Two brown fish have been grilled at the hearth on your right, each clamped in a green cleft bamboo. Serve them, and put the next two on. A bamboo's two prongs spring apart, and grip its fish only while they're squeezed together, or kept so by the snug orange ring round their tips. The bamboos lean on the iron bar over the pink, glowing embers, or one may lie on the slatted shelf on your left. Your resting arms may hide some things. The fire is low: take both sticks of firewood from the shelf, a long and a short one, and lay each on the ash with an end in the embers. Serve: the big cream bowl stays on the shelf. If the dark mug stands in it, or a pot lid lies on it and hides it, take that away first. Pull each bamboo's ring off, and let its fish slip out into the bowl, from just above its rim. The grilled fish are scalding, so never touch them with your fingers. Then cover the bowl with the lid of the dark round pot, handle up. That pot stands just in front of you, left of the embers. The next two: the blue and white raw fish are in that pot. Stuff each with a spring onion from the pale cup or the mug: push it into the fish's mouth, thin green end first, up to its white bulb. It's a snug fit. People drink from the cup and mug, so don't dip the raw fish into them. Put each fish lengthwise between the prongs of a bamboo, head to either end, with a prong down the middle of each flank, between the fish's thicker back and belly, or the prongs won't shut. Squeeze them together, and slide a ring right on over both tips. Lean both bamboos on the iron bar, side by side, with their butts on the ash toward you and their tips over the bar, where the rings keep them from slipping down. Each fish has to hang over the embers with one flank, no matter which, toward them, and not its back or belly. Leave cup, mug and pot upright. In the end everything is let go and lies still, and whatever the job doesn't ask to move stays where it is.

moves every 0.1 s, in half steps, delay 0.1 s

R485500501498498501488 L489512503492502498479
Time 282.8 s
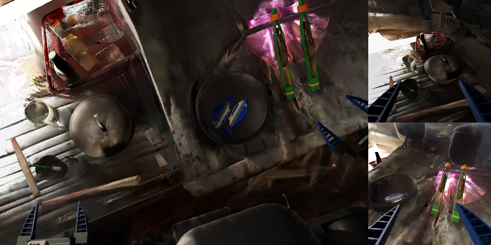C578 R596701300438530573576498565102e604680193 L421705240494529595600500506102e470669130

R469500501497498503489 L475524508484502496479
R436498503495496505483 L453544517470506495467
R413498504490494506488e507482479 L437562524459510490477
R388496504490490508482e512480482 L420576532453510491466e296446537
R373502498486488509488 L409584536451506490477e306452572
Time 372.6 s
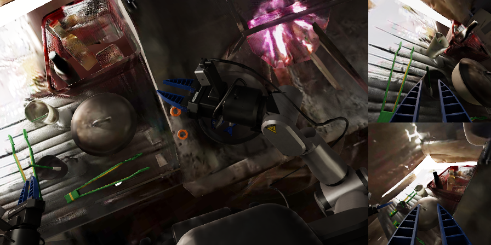C578 R485689311409527531539537584030e595689246 L385741256485542589576447538028e428675148

hold
hold
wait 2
L495506511
L490512524
L486518542
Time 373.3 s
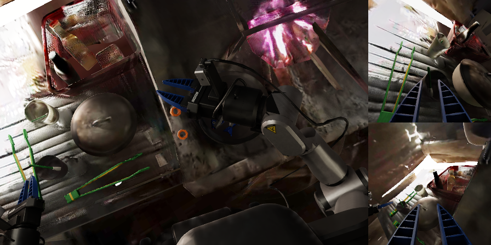C578 R485689311409527530539537584030e595689246 L384741257485543589575447538028e427676149

L485524554
L490520549
L493514539
L497508520500500500473
L500502508500500500473
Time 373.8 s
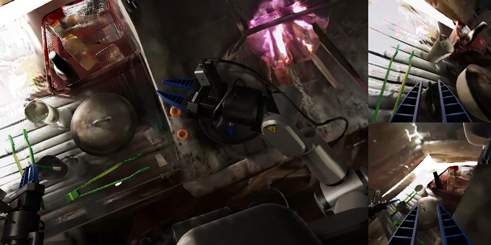C578 R485689311409527530539537584030e595689246 L381746267485543589576447538021e424680158

L500502502500500500487
hold
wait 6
L494484501
L488470499
L484434500
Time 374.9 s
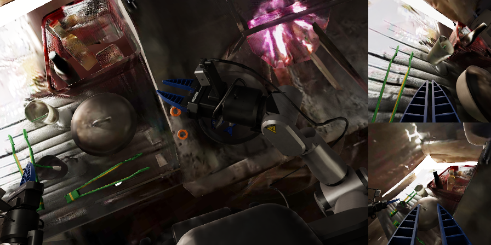C578 R485689311409527530539537584030e595689246 L380744268485543589576447538006e422678158

L484410500
L501388506500506502496
L516378510500508502496
L558400533501522504496
L595430550501534506496
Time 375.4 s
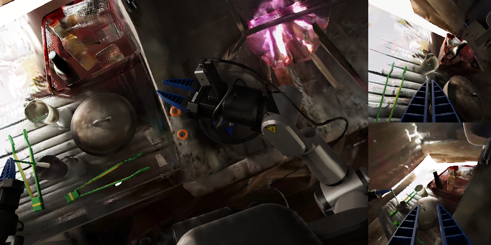C578 R485689311409527530539537584030e595689246 L381719270488542590578447535006e411659153

L612450556501538506496
L615456561502538507496
L617458561503540505496
L618456564501540506496
L618456564501540506496
